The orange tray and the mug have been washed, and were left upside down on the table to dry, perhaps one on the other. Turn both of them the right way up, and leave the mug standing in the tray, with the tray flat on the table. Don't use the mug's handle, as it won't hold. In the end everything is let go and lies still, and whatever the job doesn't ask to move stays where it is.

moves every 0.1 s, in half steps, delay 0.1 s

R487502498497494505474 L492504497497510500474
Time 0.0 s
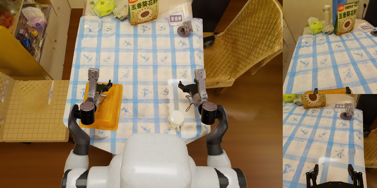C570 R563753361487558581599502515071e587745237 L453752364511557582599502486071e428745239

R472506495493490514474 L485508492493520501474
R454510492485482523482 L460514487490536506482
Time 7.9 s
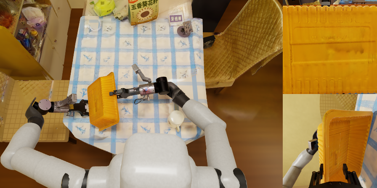C570 R465757344401509485509600502047e577725296 L435792338582556513516500401045e389704269

R499508490499498496460 L515496505
R502510490500498494464 L501488502
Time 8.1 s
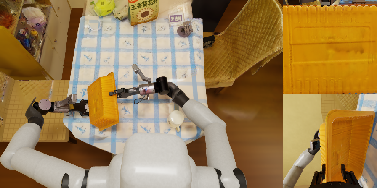C570 R464754344401506485506600501019e577725296 L435792338582556513516500401045e389704269

R505518490502498490482 L489482499
R508518491502500490488 L463462497500494503500
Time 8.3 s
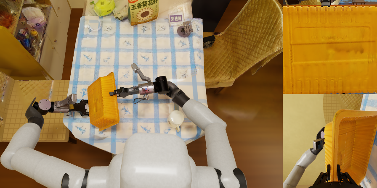C570 R464753344401506485506600502014e578724296 L435791338582555512515500401045e389703269

R508512493501500492488e518488506 L441450498498488510500
R509504495499500493488e519484510 L431440496497482518500
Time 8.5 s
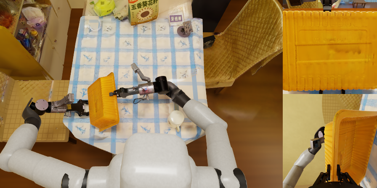C570 R464753343401507485507600501014e579724297 L429787337580558515519499402045e386699265

R509498498502498493490 L438436495497478521500
R506480500 L449440493497482518500
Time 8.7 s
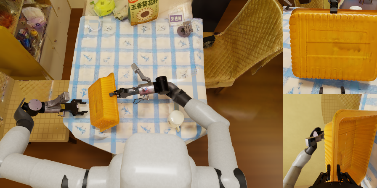C570 R464752343402509485509600502014e581722297 L423781337574564520527499404045e383692260

R504464502 L459450495497484515500
R505458503 L473466499499490511500
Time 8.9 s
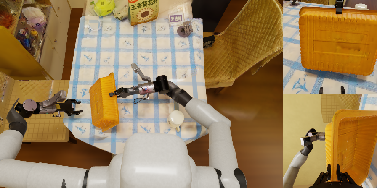C570 R464748342402510484510600501009e582722298 L419776336569569523533499406045e381686256

R507464505502500499492 L482476500501494507500
R505484503 L491486502
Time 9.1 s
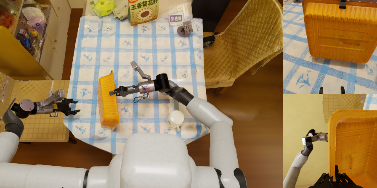C570 R465745342402511484511599501004e583721298 L417774336567570525535500406045e380684254

R503492503 L496492501
R503498503 L498496501
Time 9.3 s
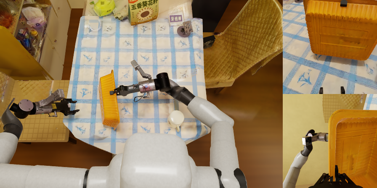C570 R465744342402511484510599502004e584720298 L416774336566571525535500406045e380683253

R503498503 L498498501
R503498503
R503498503
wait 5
R503484500506502500498
R504470499513504500498
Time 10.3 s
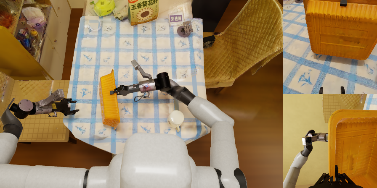C570 R465743343402511485511599503004e585720298 L416773336566571525535501406045e380683253

R510444497527504498498
R513428494539504496498
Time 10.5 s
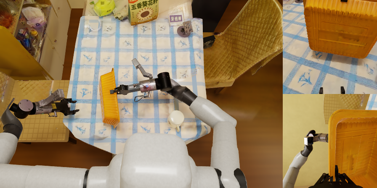C570 R466739342402513488512599511004e589719297 L416773336566571525535501406045e380683253

R516422494546504495498
R516426491549504492498
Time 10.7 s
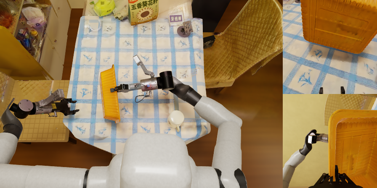C570 R468731342402517492514595527004e593716297 L416773336566571525535501406045e380683253

R518448490549504490498
R519466492551502488498
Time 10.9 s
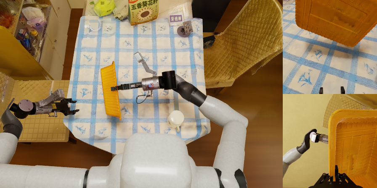C570 R469725341402522497518588544004e598714296 L416773336566571525535501406045e380683253

R519494492551500485498
R519508492549500484498e524496485
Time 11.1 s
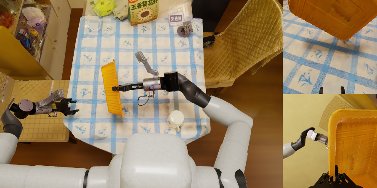C570 R471724341404527502523577560004e601712296 L416773336566571525535501406045e380683253

R518522487547498481498e521500485
R516528488547496481498
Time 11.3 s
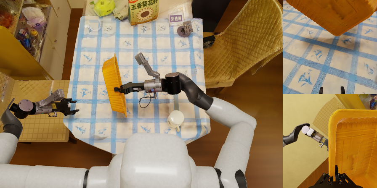C570 R473726340406533507528563572004e603711294 L416773336566571525535501406045e380683253

R518538490546494479498
R518544487543494476498
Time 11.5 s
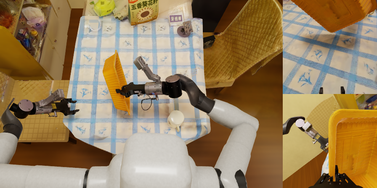C570 R475730340409539512531547583004e605710293 L416773336566571525535501406045e380683253

R518552487542492475498
R518558487542490475498
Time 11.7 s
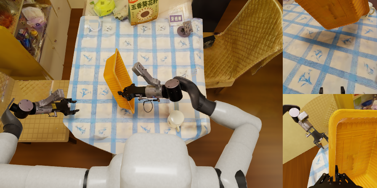C570 R477735339412545517533530590004e607709293 L416773336566571525535501406045e380683253

R519564489539488472498
R518564487538486470498
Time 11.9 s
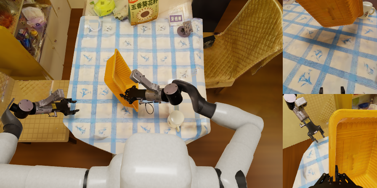C570 R479742338416551521531513594004e608707293 L416773336566571525535501406045e380683253

R518560487536484469498
R518558487534484469498e497494505
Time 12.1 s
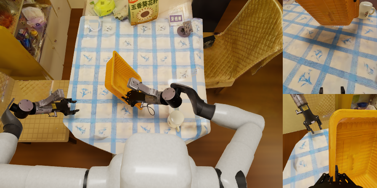C570 R481748337421557524527497596004e608706294 L416773336566571525535501406045e380683253

R519552489532482467498e493490511
R515548484532480467498
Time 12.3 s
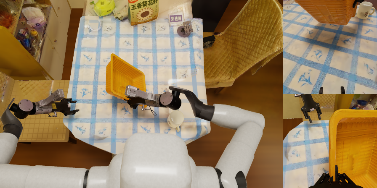C570 R484753337427563527520482596004e608705295 L416773336566571525535501406045e380683253

R517540486531476465498
R517536486527474464498
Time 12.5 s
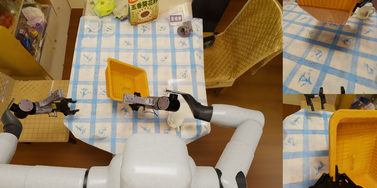C570 R486758336433569529509469595004e606702297 L416773336566571525535501406045e380683253

R518532490526472462498
R516532488524472464498
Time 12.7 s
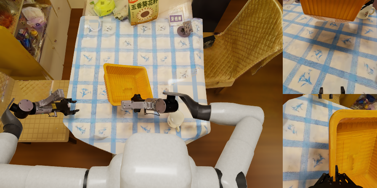C570 R488761335440575529495460592004e604698300 L416773336566571525535501406045e380683253

R519530489523470462498
R520530486520468462498
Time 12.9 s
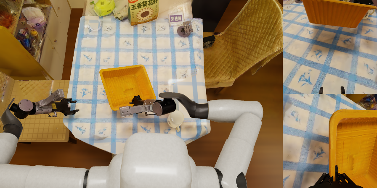C570 R491765334448580530480455587004e602693304 L416773336566571525535501406045e380683253

R519528492517464462498
R520530493514464461498
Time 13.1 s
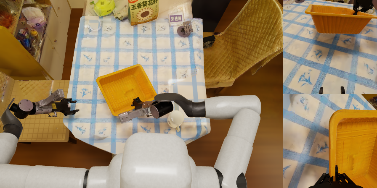C570 R493768332455585528463454581004e597688307 L416773336566571525535501406045e380683253

R520532496511464464498e451452529
R520538493507462465498
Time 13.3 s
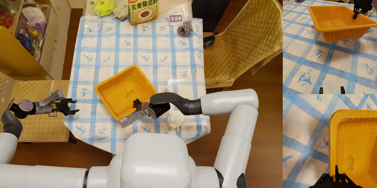C570 R495771331463589526447457573004e593683310 L416773336566571525535501406045e380683253

R519556494504468470498
R514568498503476476498
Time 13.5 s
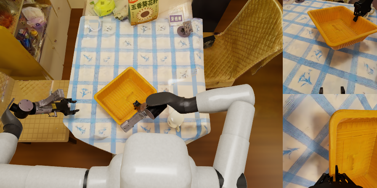C570 R497776331470592524434462565004e588680312 L416773336566571525535501406045e380683253

R510560497501488486498
R503546497499496496498
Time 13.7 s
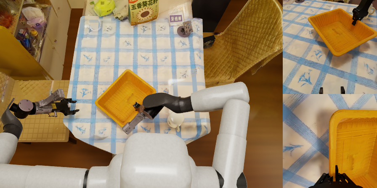C570 R498782331474594523429465562004e584681314 L416773336566571525535501406045e380683253

R500530497
R500518497
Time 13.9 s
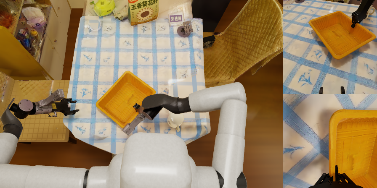C570 R498785331474594523429465562004e583682314 L416773336566571525535501406045e380683253

R502510496
R502510496
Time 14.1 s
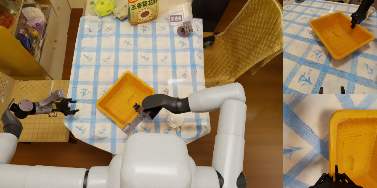C570 R497785331474594523429465561004e583682314 L416773336566571525535501406045e380683253

R503510495
R503510495
R503510495
R503510495
R503510495
R503510495
R503510495
R503510495
R503510495
R503510495
R503510495
R503510495499498498540 L519498497
R503510495499498498540 L539496493499502498500
R500506494500500500533 L578494483500508497500
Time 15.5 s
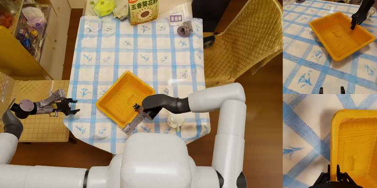C570 R498786331474594522429466561031e583683314 L420773335566570525535500406045e380683252

R499502498500500500514 L604492480500510497500
R505480493 L620488474500510497500
